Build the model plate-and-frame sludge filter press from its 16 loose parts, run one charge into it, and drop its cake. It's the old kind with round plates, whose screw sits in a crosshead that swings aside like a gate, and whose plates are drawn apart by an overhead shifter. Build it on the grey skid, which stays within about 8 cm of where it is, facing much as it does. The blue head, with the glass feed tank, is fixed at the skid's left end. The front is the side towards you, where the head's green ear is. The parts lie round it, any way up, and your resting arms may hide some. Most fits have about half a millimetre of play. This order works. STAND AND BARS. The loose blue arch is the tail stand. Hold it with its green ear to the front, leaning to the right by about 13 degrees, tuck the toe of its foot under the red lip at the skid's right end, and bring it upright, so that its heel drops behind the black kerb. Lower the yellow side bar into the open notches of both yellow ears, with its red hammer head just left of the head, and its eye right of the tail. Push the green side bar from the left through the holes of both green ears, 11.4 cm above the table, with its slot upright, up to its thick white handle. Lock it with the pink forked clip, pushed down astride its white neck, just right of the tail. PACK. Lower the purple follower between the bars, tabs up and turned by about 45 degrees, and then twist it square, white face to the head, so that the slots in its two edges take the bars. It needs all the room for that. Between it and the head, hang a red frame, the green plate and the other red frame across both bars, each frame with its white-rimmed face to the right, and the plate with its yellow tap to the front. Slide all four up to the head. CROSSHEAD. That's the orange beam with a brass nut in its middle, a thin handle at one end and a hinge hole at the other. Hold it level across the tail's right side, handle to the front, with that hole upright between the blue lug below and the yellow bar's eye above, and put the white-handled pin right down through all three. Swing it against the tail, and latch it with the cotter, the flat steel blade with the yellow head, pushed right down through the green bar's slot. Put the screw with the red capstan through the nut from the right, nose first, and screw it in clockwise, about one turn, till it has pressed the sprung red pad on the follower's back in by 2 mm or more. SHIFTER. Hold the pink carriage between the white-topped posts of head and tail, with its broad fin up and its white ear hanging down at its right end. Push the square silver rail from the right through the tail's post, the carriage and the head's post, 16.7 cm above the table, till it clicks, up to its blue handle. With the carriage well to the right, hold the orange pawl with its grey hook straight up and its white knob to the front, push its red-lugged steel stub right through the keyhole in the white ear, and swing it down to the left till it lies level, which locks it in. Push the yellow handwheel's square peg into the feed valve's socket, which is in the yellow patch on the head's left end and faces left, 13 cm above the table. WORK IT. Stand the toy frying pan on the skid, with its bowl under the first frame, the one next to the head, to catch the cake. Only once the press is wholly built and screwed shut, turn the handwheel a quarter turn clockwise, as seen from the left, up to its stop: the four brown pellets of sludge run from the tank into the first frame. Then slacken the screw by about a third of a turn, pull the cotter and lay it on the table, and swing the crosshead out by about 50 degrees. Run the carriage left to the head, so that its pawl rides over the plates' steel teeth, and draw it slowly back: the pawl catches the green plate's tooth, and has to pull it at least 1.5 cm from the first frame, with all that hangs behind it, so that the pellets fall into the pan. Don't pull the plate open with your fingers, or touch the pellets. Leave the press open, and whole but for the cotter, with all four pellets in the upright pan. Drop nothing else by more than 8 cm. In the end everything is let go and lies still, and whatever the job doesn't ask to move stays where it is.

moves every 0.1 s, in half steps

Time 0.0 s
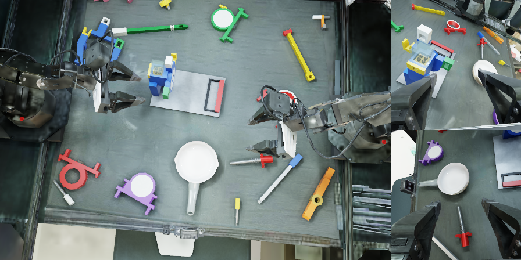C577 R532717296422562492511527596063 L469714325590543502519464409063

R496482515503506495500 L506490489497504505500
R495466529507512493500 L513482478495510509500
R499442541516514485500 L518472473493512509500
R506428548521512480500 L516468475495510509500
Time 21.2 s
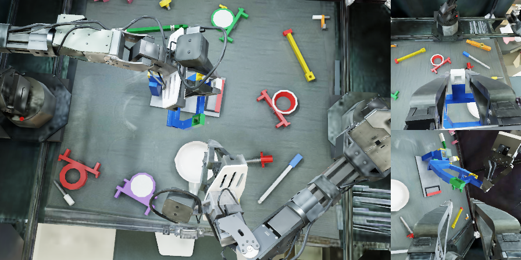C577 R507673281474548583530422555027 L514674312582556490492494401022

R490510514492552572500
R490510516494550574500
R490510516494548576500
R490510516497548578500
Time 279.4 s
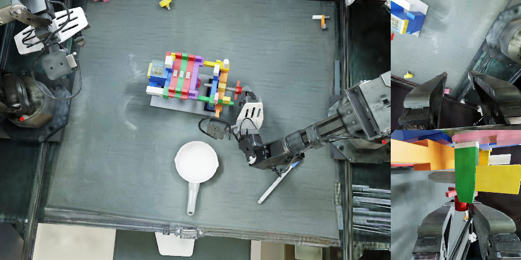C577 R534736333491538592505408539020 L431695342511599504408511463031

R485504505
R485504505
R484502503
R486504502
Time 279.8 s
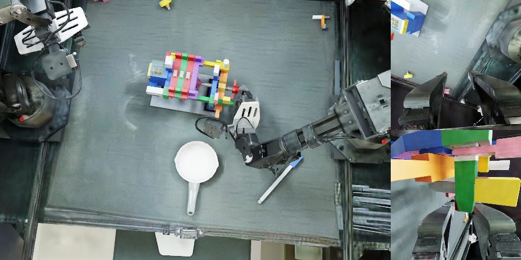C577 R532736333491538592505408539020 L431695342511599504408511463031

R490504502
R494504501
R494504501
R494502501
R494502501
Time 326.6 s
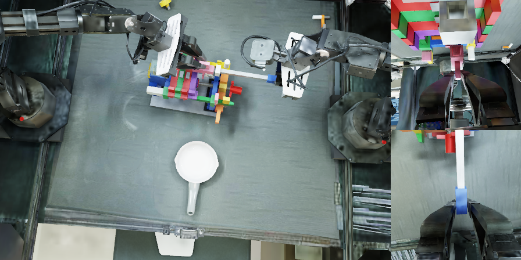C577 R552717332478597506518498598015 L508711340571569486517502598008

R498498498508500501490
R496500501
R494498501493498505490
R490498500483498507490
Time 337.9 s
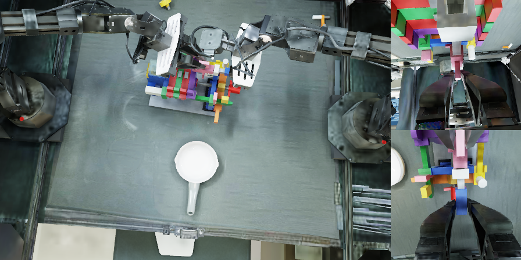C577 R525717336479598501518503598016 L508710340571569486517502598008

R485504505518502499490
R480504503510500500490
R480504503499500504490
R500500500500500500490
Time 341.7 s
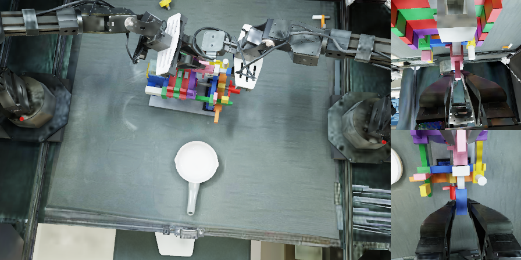C577 R526717336478598503518500598015 L508711340571569486517502598008

R489504506
R487504506
R500500500500500500490
R500500500
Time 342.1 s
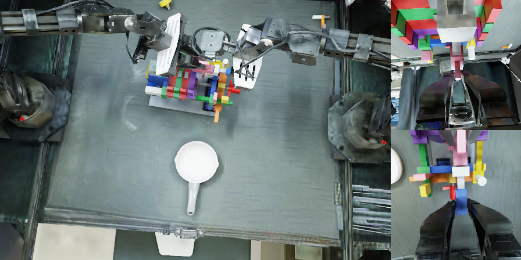C577 R526717336479598503518500598015 L508711340571569486517502598008

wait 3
R500502502505500503490
R500504502
R496502503
R496502501
R494502501
R492502501
R490502502
R486502502
R487502504
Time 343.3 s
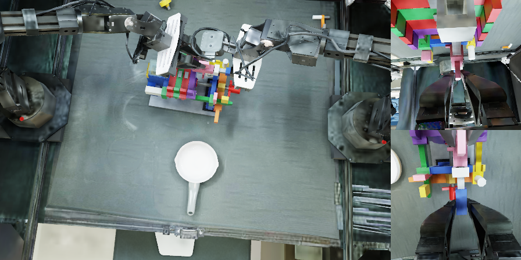C577 R525717337479598504517499598015 L508711340571569486517501598008

R484502503
R482500501
R484502503
R482502503
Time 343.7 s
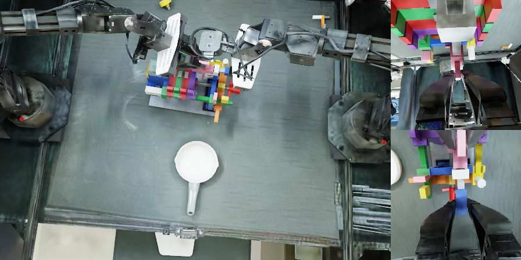C577 R525717337479598504517499598015 L508711340571569486517501598008

R478502504
R500500500500500500490
R500500500
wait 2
R500500498
R502500498501500506490
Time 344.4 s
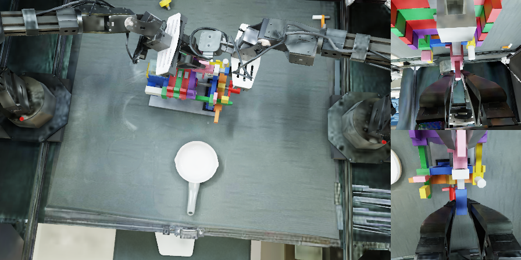C577 R525717337480598504517500598015 L508711340571569486517501598008

R502500498505500505490
R502500498511500502490
R500500498510500500490
R498500498506500501490
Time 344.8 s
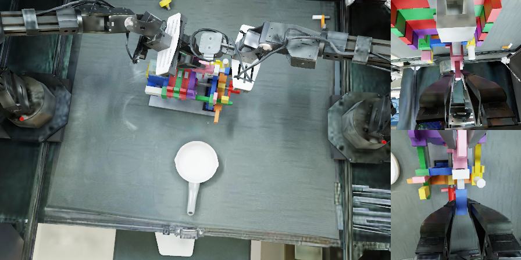C577 R525717337479598507518496598015 L508710340571569486518501598008

R494500499492500503490
R494500499483500505490
R490498500485500507490
R488500500492500503490
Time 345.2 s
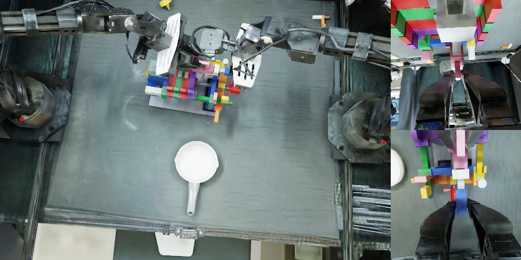C577 R525717337478597501518503598015 L508711340571569486517501598008

R486500500508500501490
R484500503518500499490
R482502503510500500490
R480500501499500504490
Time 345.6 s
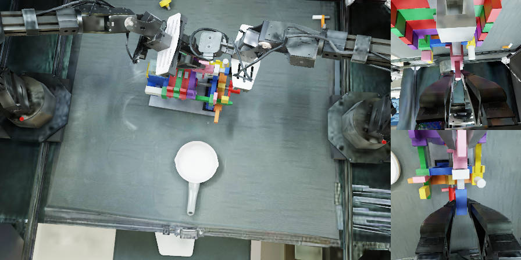C577 R525717337480598506518498598016 L508711340571569486518501598008

R476500502
R474500502
R472500503
R500500500500500500490
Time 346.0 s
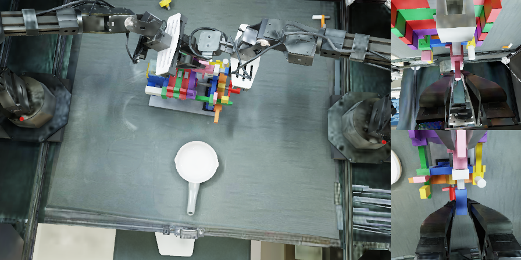C577 R525717337481598504518499598015 L508711340571569486518501598008

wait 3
R508500497
R514500498
R517500495500500500490
R524500496500500502490
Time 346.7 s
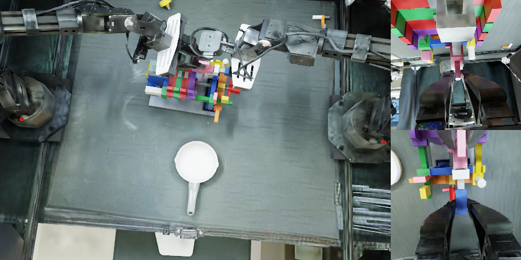C577 R525717337479598504518499598015 L508711340571569486518501598008

R527498493501498506490
R526500496
R514498498
R506500499
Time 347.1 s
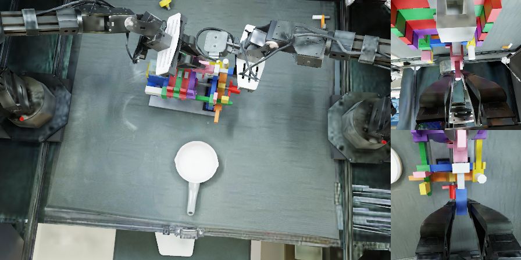C577 R527717336477597505518500598015 L508711340571569486518501598008

R504500499
R500498500
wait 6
R500502500
R498502502
R496502503
R496502503
R494504501
R490502502
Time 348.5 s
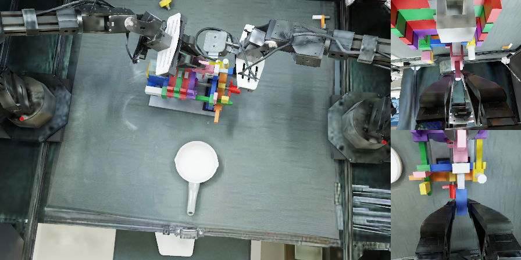C577 R527717336478597504518500598015 L508711340571569486518501598008

R490504504
R488502504
R486504502
R500500500500500500490
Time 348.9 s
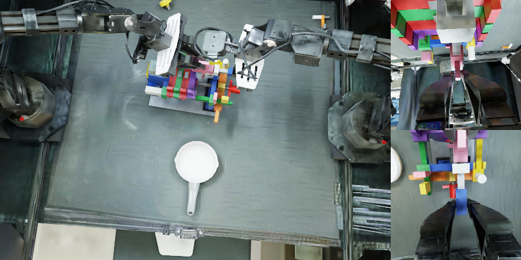C577 R527716336478598504518500598015 L508711340571569486518501598008

R500500500
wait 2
R498502498
R496502499501500504490
R496504501 L502498498
R494504501
R492504501
R490504500
R488504500
R486502500
R484502503
R484502503
R480504503 L504498497
R480502503
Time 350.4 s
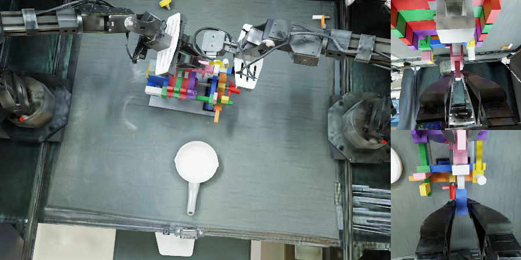C577 R526717336478598504517500598015 L508711340571570486518501598008

R480504501 L504498499
R480502503
R482502503 L504500497
R482502501 L504500497
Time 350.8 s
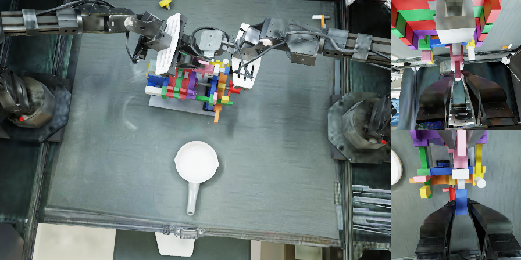C577 R525717337479598504517500598015 L508711340571569486518501598008

R480502503
R500500500500500500490
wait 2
L504498499
R500502500
R504502499503500504490
R502502500507500503490 L502498498
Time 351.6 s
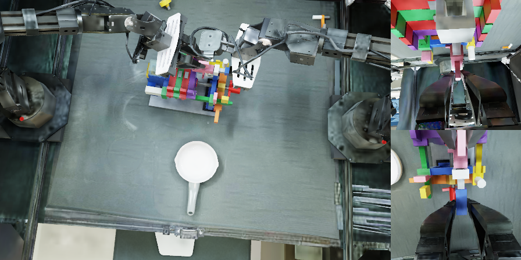C577 R525717337479598504517500599015 L508711340571569486518501598008

R500500500512500502490
R500500500511500502490
R496500501507500503490
R494500501492500503490
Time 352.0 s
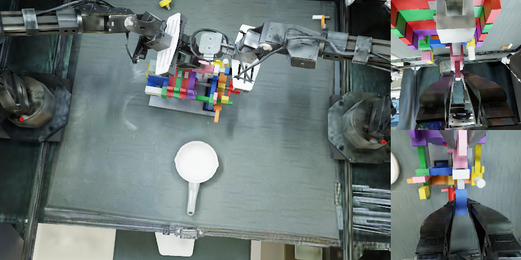C577 R525717337479598507517497598015 L508711340571569486518501598008

R492500499483500507490
R490500500485500505490 L504498497
R488500502492502503490
R486502500506502501490
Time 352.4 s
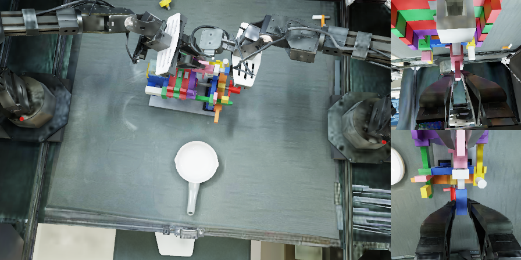C577 R525717337478598501517502599015 L508711340571569486517501598008

R484502503518502499490
R482502503512500502490 L504500497
R478502504501500504490
R476500504497500505490
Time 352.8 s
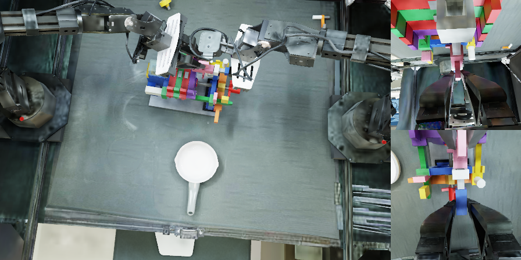C577 R525717337480598505517498598015 L508711340571569486518501598008

R500500500500500500490
R500500500500500500490
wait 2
R508500499
R516500497
R516500497 L502498498
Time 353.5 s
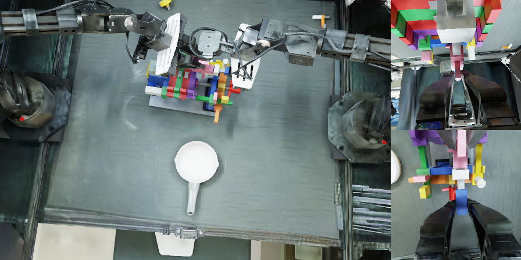C577 R525717337480598505517499599015 L508711340571569486517502598008

R520498497501500504490 L504498497
R527500493499502506490
R526500496499502506490
R518498499
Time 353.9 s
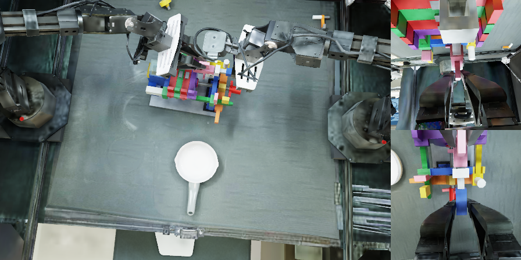C577 R526717336475597505517499599016 L508711340571569486517502598008

R512500498
R508500501
R506498499
R506500499
R506500501
R506500499
R506500501
R506500501
R506500499
R506500501
R506500501
R506500499
R510502498499502504490
R514506500499502508490
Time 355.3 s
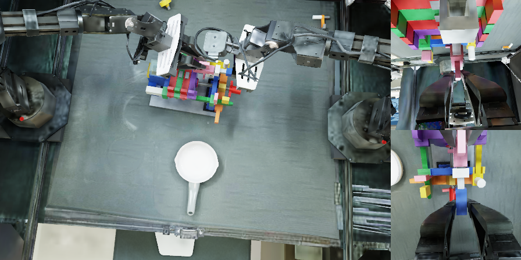C577 R526716336475597505517499599016 L508711340571569486517502598008

R514506498499502508490
R512506498
R510506500
R508504499
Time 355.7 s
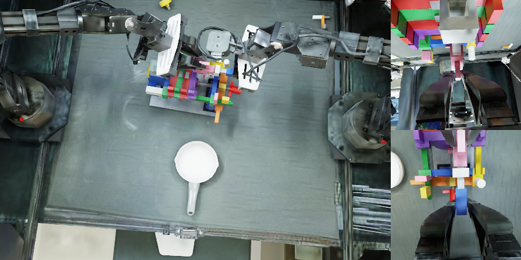C577 R526716336471595505517500599016 L508711340571569486517502598008

R508506501
R504506499
R502506502
R500506502
R498508502
R496506503
R494506503
R492506503
R490506504
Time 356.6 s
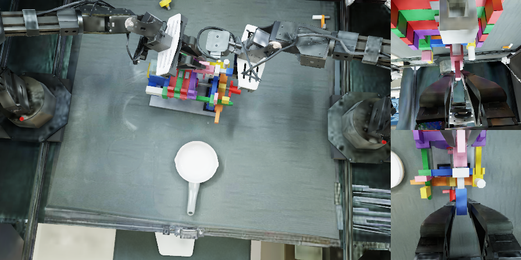C577 R526716336471596505517500599016 L508711340571569486517502598008

R488506504
R500500500
R500500500
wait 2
R500502500
R500506502501502504490
R500506500507502503490
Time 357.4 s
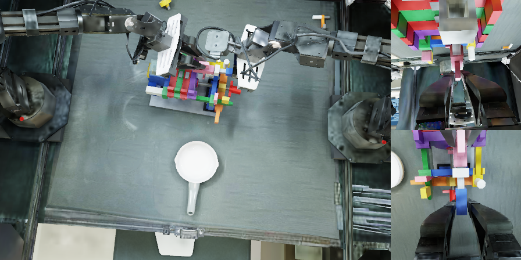C577 R525716336472596505517500599016 L508711340571569486517502598008

R496506501510502500490
R496506501508502499490
R494506501
R492506501492500503490
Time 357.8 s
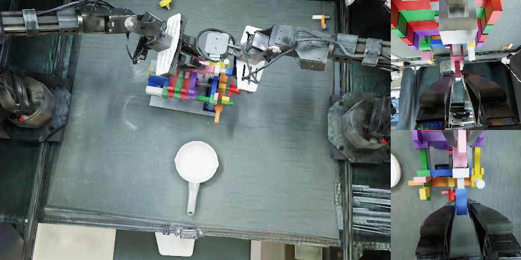C577 R525716336472596508517497598015 L508711340571569486517502598008

R490506502483500505490
R486506502485502505490
R486504502492502501490
R484506503506502499490
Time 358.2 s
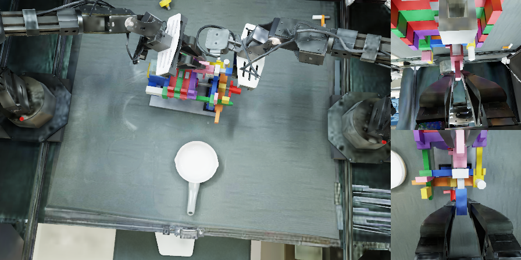C577 R525717336471596502517503599016 L508711340571569486517502598008

R483506505518502499490
R478506504510502500490
R500500500500500500490
R500500500500500500490
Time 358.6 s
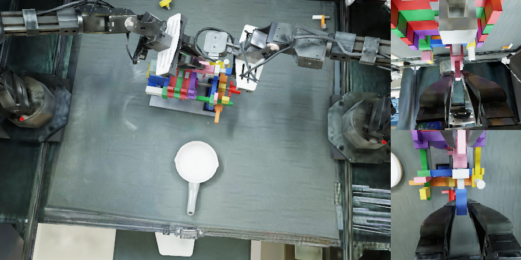C577 R525717336473596507517498598015 L508711340571569486517502598008

hold
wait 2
R498502498500502502490
R500504500499502506490
R498504500503502504490
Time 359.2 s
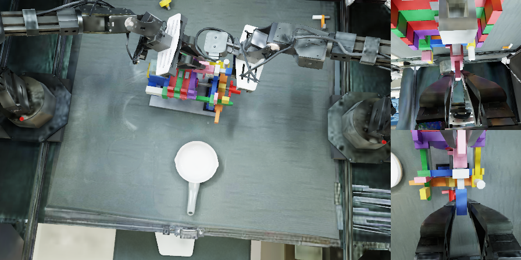C577 R525717336472596507517498598015 L508711340571569486517502598008

R496504501509502503490
R494504501508502501490
R490504502
R490504500493500505490
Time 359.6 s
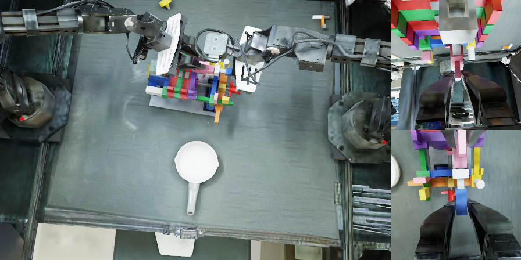C577 R525717336473596509518496598015 L508711340571569486517502598008

R488504502481500507490
R484504501483500507490
R482504501492502503490
R482506503508502501490
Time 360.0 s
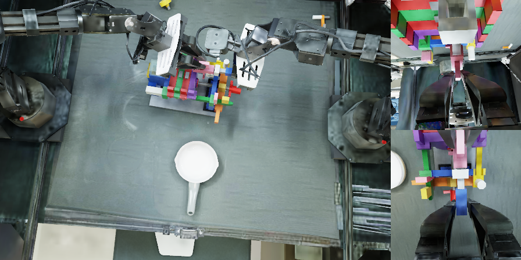C577 R525717337472596503517502599016 L508711340571569486517502598008

R500500500500500500490
R500500500500500500490
hold
hold
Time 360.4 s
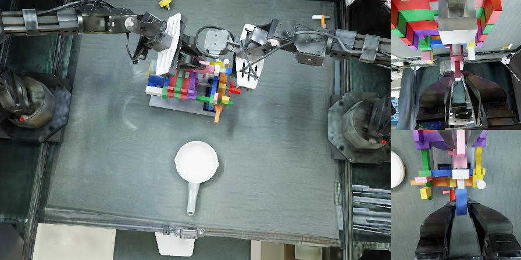C577 R525717337472596504517501599016 L508711340571569486517502598008

hold
R508500501
R516500497
R518502497
R524504496
R527504493502502502490
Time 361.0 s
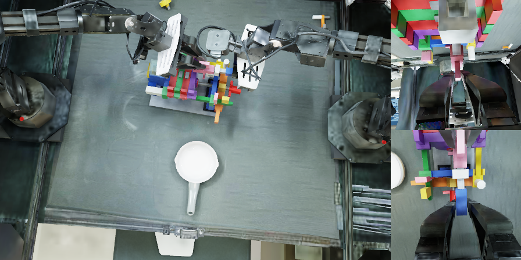C577 R525716336470595504517501599016 L508711340571569486517502598008

R530504495
R522504496
R516504497
R514506498
R510506498
R510506498
R510506498
R510506498
R510504498
R510506498
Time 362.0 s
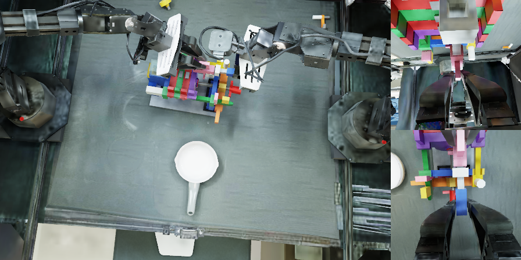C577 R526716336468595505517500599016 L508711340571569486517502598008

R510506498
R510504498
R512504498
R510504500
R510506498
R510506498
R510506498
R510504500
R510506498
R510506498
R510506498
R514506498500502500490
R516506497501502504490
R514508498
R512506498
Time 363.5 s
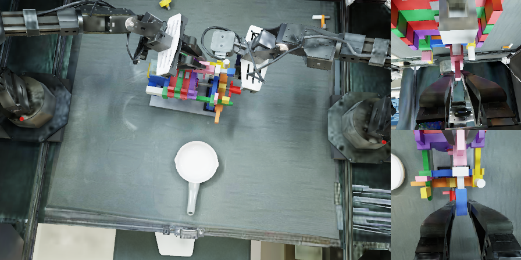C577 R526716336466594506518500598016 L508711340571569486517502598008

R510506500
R508508499
R506506499
R504506499
R502506500
R502508500
R500508500
R496508501
R494508501
R492508501
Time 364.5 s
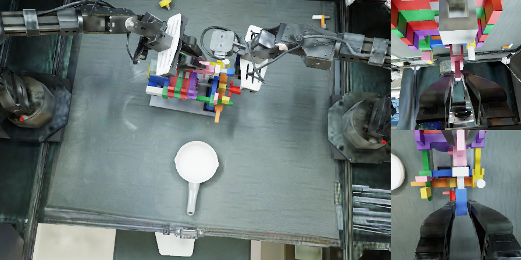C577 R526716336467594506518500598015 L508711340571569486518502598008

R490506502
R488508502
R500500500
R500500500
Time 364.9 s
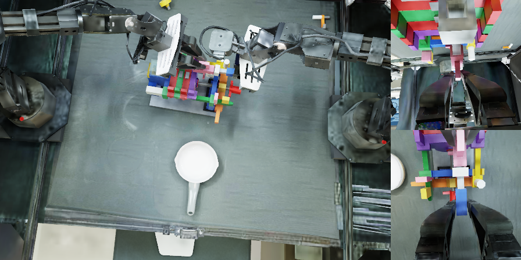C577 R526716336467594506518500598015 L508711340571569486518502598008

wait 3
R502502500503500504490
R500502500
R498502500
R496502501
